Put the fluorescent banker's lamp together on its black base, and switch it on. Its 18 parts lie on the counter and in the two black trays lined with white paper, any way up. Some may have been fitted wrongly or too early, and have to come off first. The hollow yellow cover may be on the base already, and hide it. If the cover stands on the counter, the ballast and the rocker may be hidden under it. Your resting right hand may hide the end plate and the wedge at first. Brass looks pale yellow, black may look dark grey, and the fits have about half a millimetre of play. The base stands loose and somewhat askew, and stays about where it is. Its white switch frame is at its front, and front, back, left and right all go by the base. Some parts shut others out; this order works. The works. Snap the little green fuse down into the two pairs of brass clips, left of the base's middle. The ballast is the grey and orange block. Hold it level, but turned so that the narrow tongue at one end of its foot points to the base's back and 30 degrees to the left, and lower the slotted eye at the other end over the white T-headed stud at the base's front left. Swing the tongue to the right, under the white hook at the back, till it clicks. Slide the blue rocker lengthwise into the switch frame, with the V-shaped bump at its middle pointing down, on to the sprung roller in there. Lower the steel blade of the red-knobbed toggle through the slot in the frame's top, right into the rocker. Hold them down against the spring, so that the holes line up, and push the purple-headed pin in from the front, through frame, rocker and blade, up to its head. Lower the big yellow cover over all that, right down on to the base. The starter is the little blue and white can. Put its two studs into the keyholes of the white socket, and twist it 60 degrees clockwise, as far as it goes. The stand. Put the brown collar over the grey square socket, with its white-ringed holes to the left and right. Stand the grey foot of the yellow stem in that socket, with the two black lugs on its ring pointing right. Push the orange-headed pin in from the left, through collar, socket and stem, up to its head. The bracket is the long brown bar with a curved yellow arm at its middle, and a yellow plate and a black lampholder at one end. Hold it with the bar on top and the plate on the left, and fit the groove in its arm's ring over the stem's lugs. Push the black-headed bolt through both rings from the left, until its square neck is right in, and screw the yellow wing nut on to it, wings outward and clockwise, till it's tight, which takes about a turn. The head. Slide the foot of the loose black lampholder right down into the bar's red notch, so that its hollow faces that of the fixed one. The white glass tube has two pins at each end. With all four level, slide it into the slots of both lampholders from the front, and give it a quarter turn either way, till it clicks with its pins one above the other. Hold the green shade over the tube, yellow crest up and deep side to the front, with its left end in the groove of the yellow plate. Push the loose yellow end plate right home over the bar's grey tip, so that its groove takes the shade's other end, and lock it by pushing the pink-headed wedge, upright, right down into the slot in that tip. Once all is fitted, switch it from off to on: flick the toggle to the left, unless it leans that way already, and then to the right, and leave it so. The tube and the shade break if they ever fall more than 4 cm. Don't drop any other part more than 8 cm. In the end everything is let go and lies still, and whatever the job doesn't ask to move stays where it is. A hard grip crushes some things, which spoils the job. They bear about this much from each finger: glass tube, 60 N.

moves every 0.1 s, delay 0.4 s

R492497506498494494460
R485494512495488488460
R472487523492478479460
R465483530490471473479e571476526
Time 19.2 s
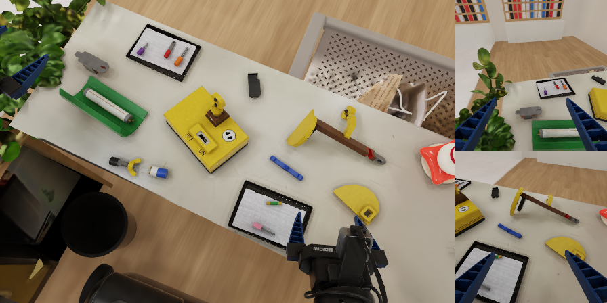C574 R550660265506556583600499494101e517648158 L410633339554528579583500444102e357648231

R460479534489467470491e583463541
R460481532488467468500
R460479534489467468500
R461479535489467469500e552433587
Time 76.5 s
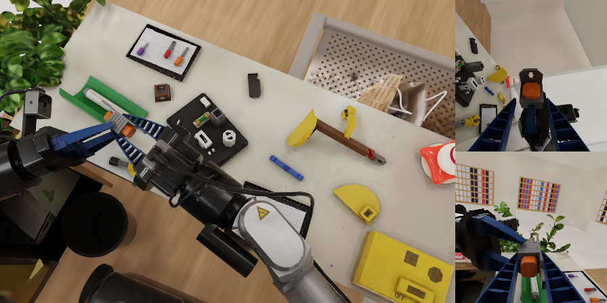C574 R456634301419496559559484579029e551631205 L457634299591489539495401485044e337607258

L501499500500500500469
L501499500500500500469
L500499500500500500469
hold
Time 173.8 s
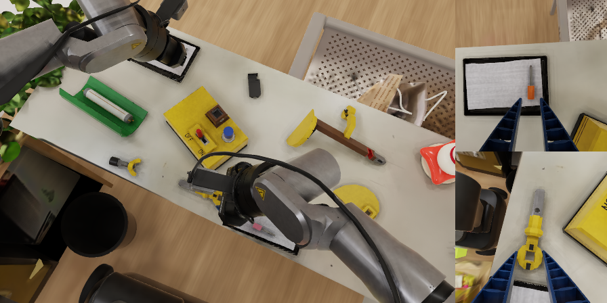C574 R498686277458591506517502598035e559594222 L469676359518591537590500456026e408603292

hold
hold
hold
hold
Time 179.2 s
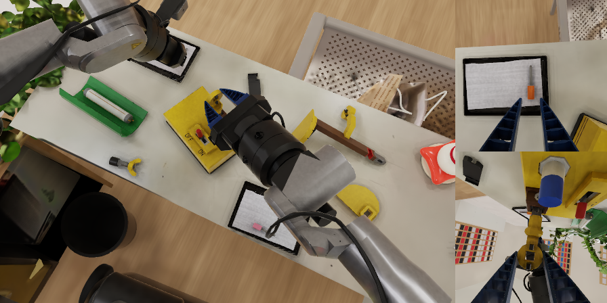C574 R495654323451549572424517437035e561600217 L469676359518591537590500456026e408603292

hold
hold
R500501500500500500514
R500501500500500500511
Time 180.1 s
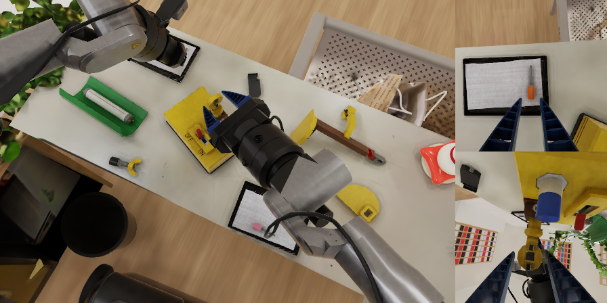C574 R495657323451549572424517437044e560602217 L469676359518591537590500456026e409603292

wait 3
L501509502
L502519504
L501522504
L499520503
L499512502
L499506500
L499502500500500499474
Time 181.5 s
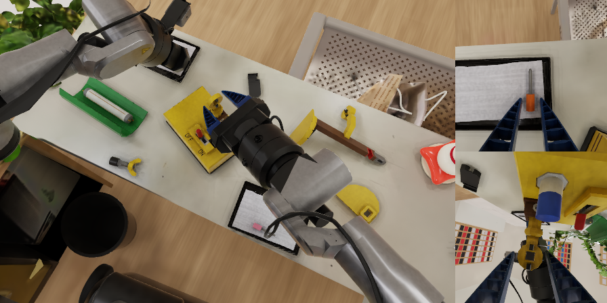C574 R495657323451549572424517437044e560602217 L471684360519591537590500455014e413606290

L499501500500500500490
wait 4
L500490499501501500490
L501479499501503500490
L504476496504513500490
L508477492507521499490
L509483487510530498490
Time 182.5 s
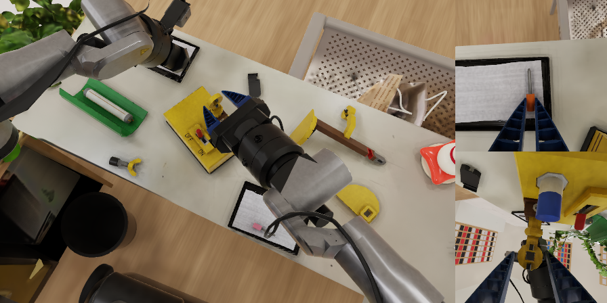C574 R495657323451549572424517437044e560602217 L470683360519591537590500455012e411606291

L510486485512537498490
R505495492 L510489482513539498490
R510490484 L510490482513538498490
R514488482 L509492482512538499490
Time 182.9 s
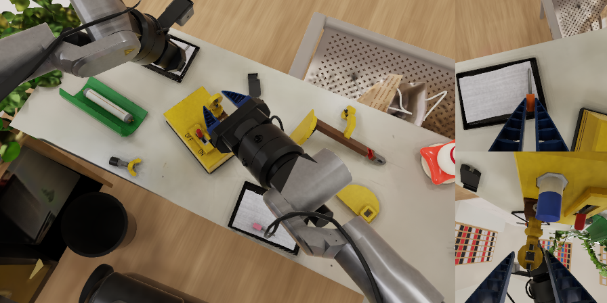C574 R495657323451549572424517437044e561601216 L473675357530587538573505432012e401604293

R512491484 L510492483512538499490e487511496
R507495491 L511494483512538498490e493514496
R503499497 L511496482511537497490
L510498483511538498490
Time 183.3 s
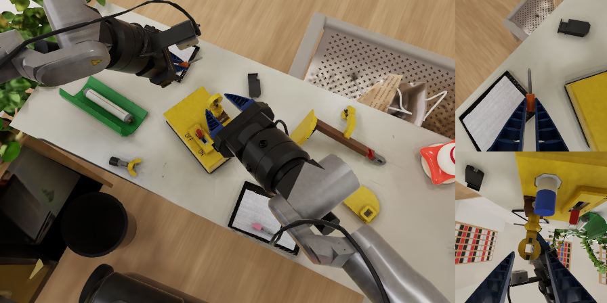C574 R497653318451549572424517437044e562598213 L477672349551581530523520405012e389605293

L511499483512539498490
L511501483511536498490
L511503484510532498490
L509502490506522498490
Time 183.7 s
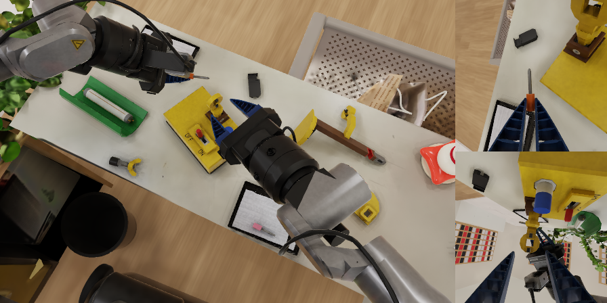C574 R499652316451549572424517437044e564596210 L480670342564576511470538412011e389609292

L507500494504514499490
L505498498502506499490
L504497499
L503497500
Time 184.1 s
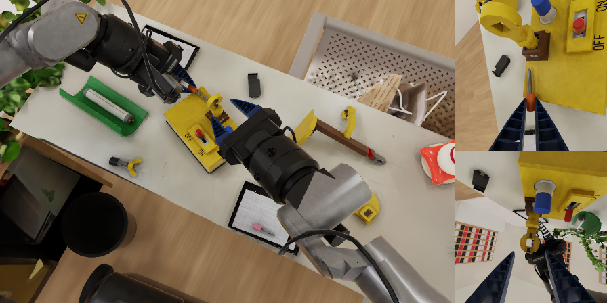C574 R499652316451549572424517437044e564596210 L483673336565575491436549440011e395611291

L503498500
L503498500
L502497500
L502497500
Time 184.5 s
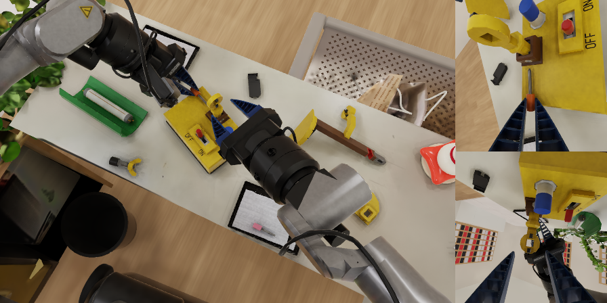C574 R499652316451549572424517437044e564596210 L484673335565575489434550444011e398611291

hold
hold
hold
hold
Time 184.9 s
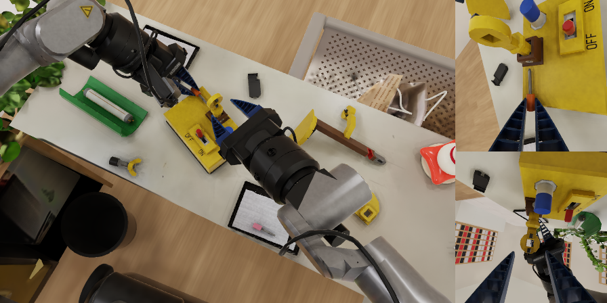C574 R499652316451549572424517437044e564596210 L484673335565575489434550444011e399611291

L503500497501501501490
L506501494502502502490
L504501496
hold
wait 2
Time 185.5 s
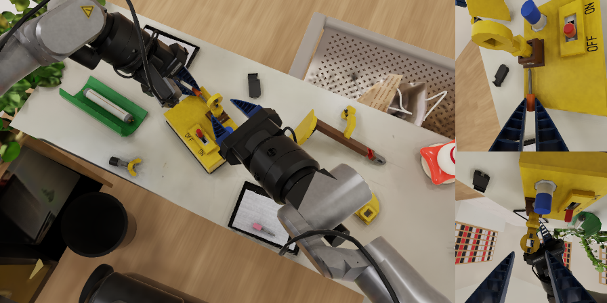C574 R499652316451549572424517437044e564596210 L485672334565576489432550446011e399611291

L501501499
L503501497
L503501496
L503502496
L503501496
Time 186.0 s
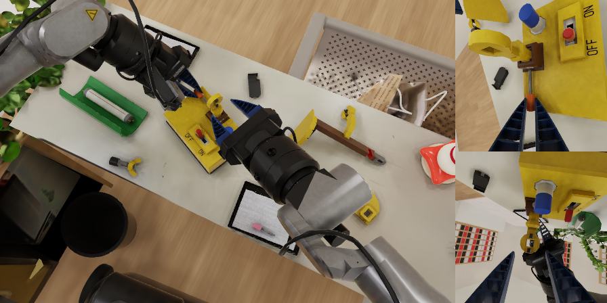C574 R499652316451549572424517437044e564596210 L486672334564576489432550446011e399611291

L503501495
L501501497
hold
hold
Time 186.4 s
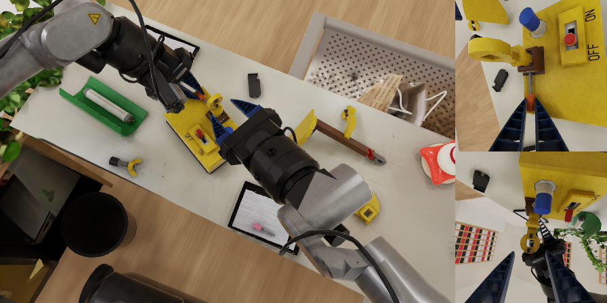C574 R499652316451549572424517437044e564596210 L487672332564576489432550447011e399611291

hold
hold
L503501496500500500509
L507501491
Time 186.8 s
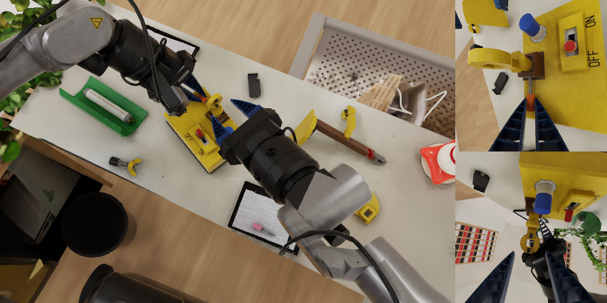C574 R499652316451549572424517437044e564596210 L488672331564576489432550447011e398611291

L509501488
L509501489
L506501492
L507501490
L505501492
L502501496
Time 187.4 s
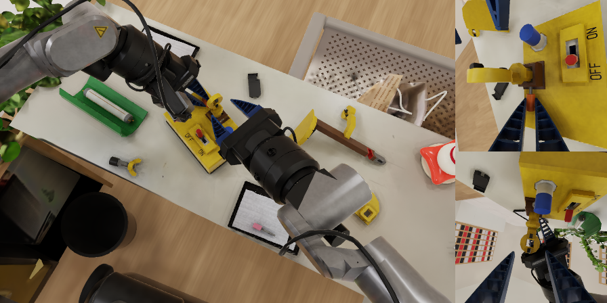C574 R499652316451549572424517437044e564596210 L491672329564576490432550446012e398612291

L501501498
L500501498
L500501498
L500501498
